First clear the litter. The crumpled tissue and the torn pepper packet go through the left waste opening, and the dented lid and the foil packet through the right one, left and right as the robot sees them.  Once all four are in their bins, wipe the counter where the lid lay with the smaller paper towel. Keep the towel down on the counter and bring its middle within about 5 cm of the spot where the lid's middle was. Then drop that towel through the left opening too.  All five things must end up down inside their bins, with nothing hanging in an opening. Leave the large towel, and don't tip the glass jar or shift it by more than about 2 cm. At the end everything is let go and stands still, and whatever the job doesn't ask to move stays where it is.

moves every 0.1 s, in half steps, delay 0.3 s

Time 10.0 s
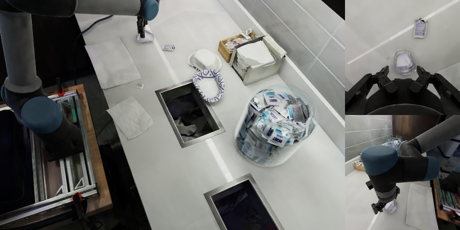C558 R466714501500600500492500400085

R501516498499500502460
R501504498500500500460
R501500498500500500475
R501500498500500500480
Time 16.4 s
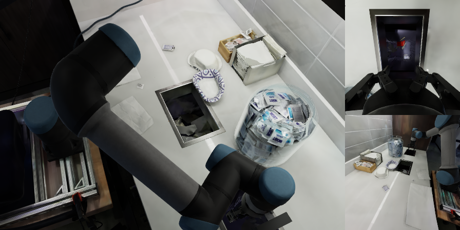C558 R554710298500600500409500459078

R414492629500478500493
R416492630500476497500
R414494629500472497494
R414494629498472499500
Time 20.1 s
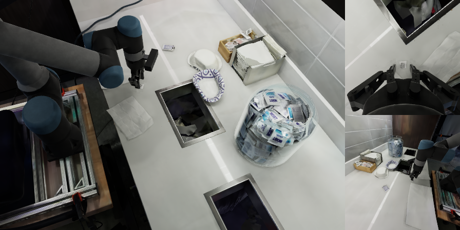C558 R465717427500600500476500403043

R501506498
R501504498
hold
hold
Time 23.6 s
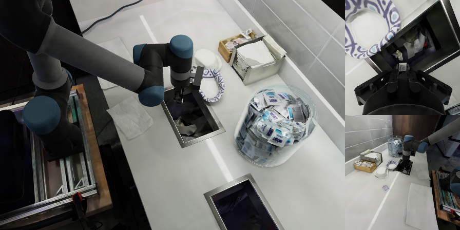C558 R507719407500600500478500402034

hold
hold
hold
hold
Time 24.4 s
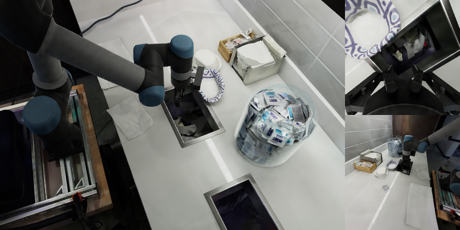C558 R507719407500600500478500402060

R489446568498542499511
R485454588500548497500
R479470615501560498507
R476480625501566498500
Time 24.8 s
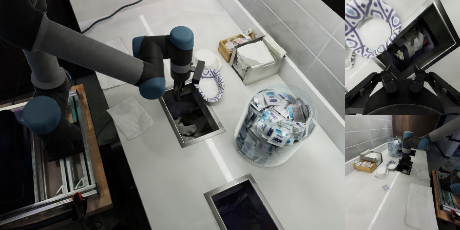C558 R506711413500600500465499406068

R474492634500572500507
R476496632500574500500
R477498633500576500500
R476500632500576500500
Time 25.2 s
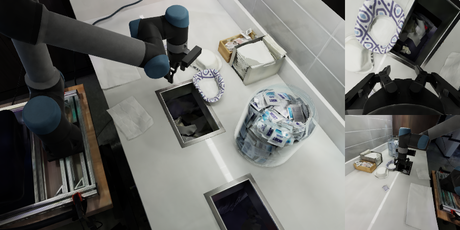C558 R503707434500600500431500427075

R474502634500574500500
R473502632499572502500
R474508631499566502500
R475514629500560500500
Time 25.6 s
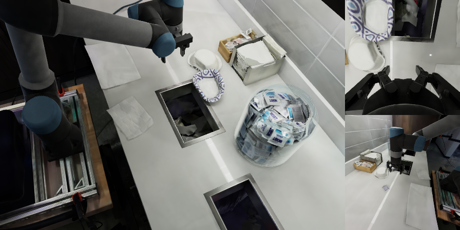C558 R499707458500600500406500467078

R480530607500550500500
R482538586500544500500
R489538548500528500500
R493532528500516500500
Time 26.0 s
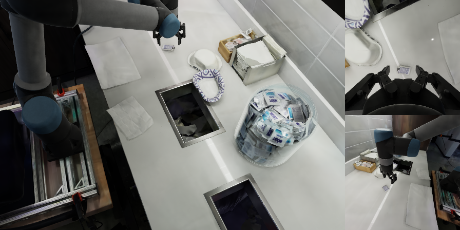C558 R495709480500600500400500506078

R497518507
R496510505
hold
hold
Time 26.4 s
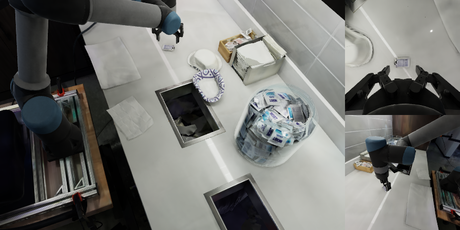C558 R494715486500600500402500519078

R496502502
R496502502
hold
hold
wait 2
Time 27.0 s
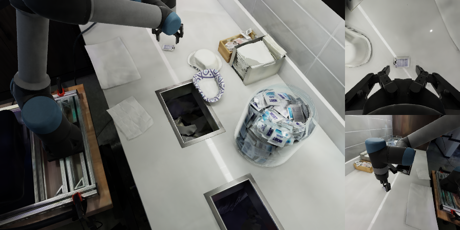C558 R494715487500600500402500519078

R502508494500494500500
R506518487500490500500
R506528487500490500500
R506532489
R504524495
R504516495
R503508497
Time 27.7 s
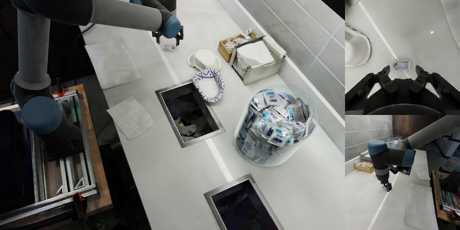C558 R495719485500600500401500514078

R501506496
R503502497
hold
hold
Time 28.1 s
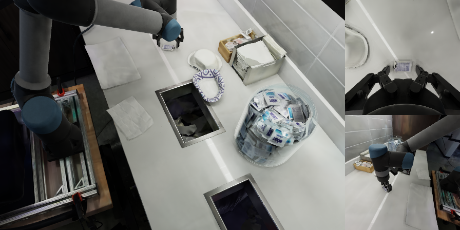C558 R495721485500600500401500514078

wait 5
R500500500500498500462
R500500500500500500462
R500500500500500500464
R500500500500500500480
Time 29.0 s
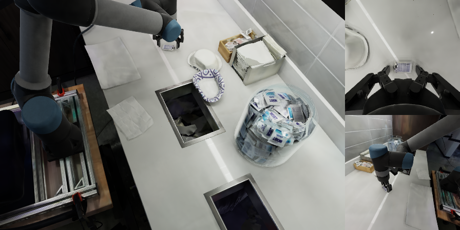C558 R495721485500600500401500514076

R500500500500500500489
R500500500500500500489
R500482497500500500460
R499466494500500500460
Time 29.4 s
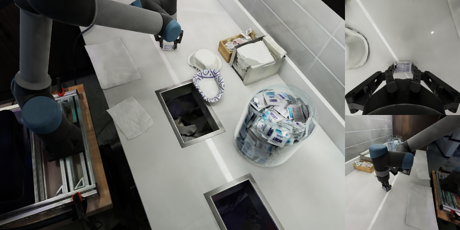C558 R495721485500600500401500513051

R497442472500500500460
R496432453
R493436417
R489450396
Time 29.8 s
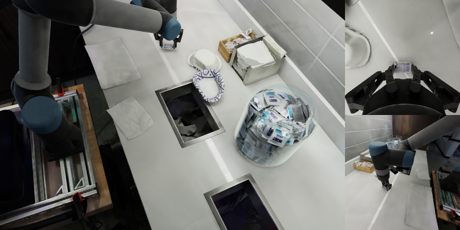C558 R495717483499600500401499514050

R486472368
R485482357
R485494347
R485496347
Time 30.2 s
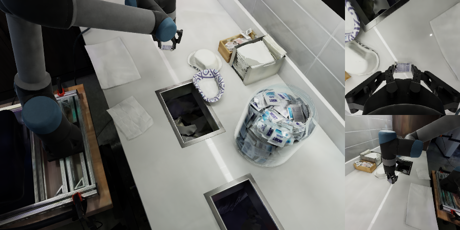C558 R493707466499600500401500513050

R487498348
R487496348
R494496348
R498496349
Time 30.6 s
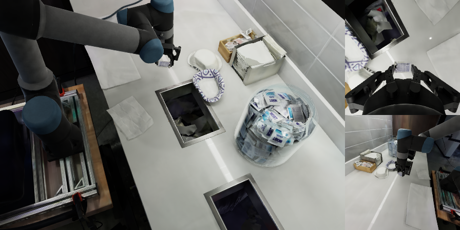C558 R491707438499600500401499514050

R508498350
R515498350
R525498351
R531498353
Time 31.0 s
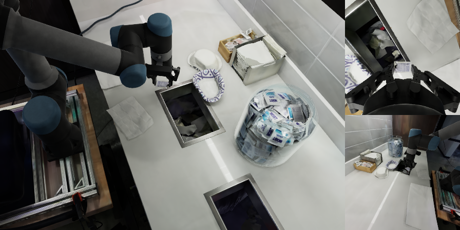C558 R490707411499600500401499514050

R540500355
R547500356
R559500360
R566498361
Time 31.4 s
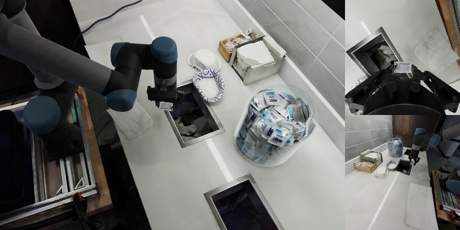C558 R496707384500600500401500514050

R574498367
R580498366
R585500373
R589500374
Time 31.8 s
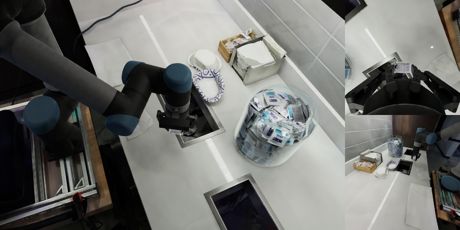C558 R507707359500600500401500514050

R592500379
R595498379
R597500380
R597500380
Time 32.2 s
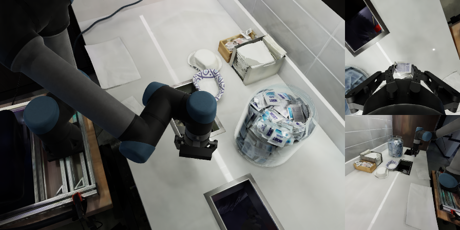C558 R522707336500600500401500514050

R597502380
R596502382
R592514386
R587524393
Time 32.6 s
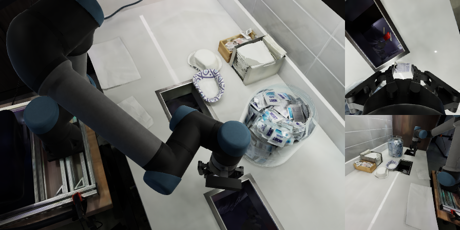C558 R540707315500600500401500514050

R568544416
R552556436
R526558467
R514546483
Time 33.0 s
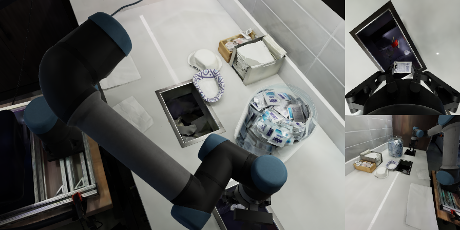C558 R555710296500600500401500514050

R503524497500500500530
R501512498500500500530
R500504500500500500530
R500502500500500500521
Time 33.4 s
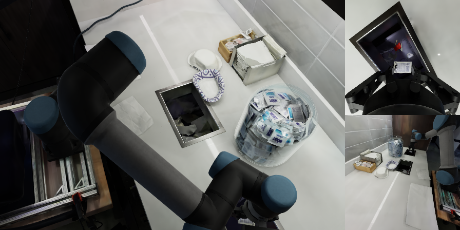C558 R559719291500600500401500514050

R500502500500500500508
hold
hold
hold
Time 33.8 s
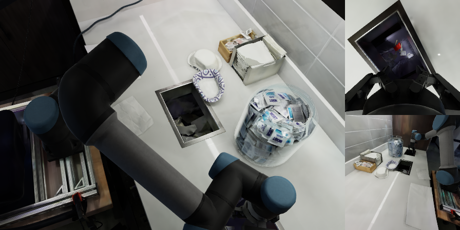C558 R559719291500600500401500513080

hold
R497484503
R495468503
R478446521500498500500
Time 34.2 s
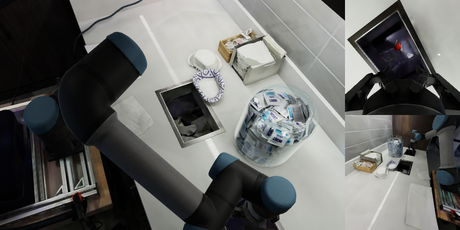C558 R559719291500600500401500513080

R463436537498494499500
R433440567498488499500
R416452584498482499500
R400472602500478500500
R396482603500476497500
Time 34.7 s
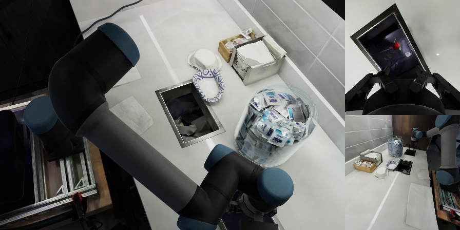C558 R552710297499600500401499511080

R392490608500474497500
R392490608498472499500
R392490611500470500504
R391492610500470500500
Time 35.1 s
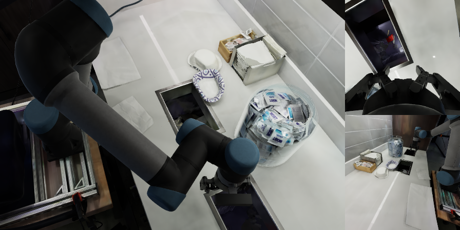C558 R533708315500600500400500497080

R391494610500468497505
R392494608498468499500
R392494608498468499500
R392494608500468500500
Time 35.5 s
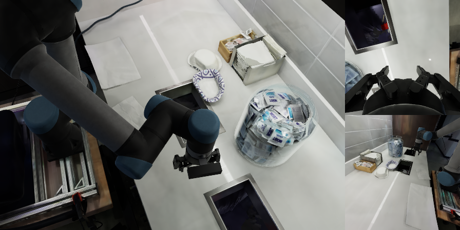C558 R514707334499600500402499478084

R389496608500468500500
R389496608498468499500
R389496608498472499500
R389498608498474499500
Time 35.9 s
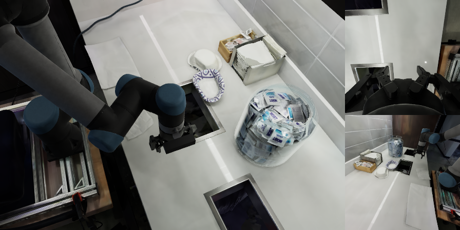C558 R494707353499600500409500459085

R389502608500476500500
R389506608500476500500
R403520594500480500500
R416534581500484500500
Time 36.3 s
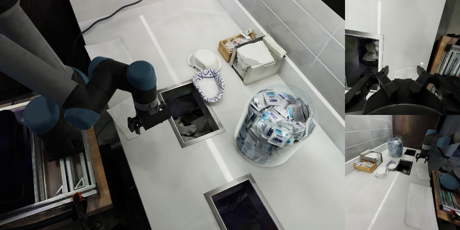C558 R474707372500600500417500445085

R447542550500492500500
R470538527
R492522507
R496508505
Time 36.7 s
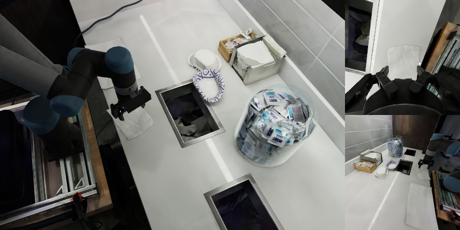C558 R459712387500600500423500436085

hold
hold
hold
hold
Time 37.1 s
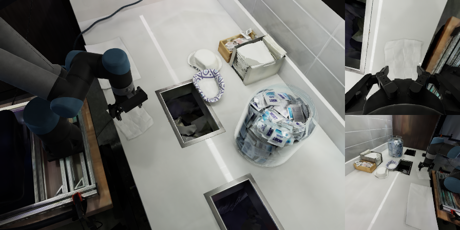C558 R458715388500600500423500437085

R502510501500502500500
R503522500500504500500
R503536500500506500500
R503542500
R500534500
R500524500
R497512500
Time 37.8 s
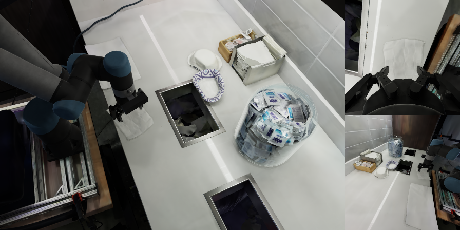C558 R458720388500600500421500439085

R500510500
R500504500500502500494
R500500500500502500494
R500498500500502500489
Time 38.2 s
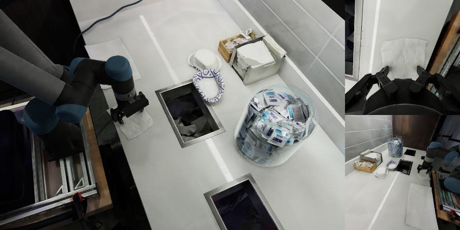C558 R458723388500600500421500439085

R497496500500500500494
R500496500500500500488
R500496500500500500494
R500492500502500501489
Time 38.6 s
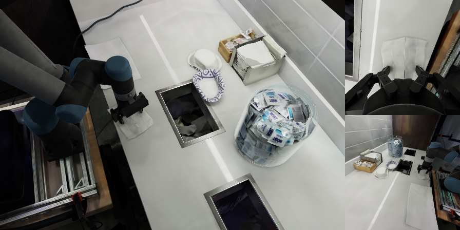C558 R458723388500600500420500440073

R497486500502500501494
R500484500500500500478
R500486500500500500484
R501490498500500500460
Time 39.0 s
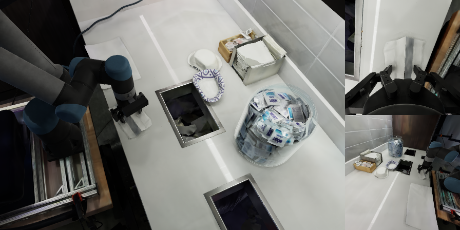C558 R458721388500600500420500439061

R501492498500500500460
R504496498498500499460
R503498500500500500472
R503498500500500500488
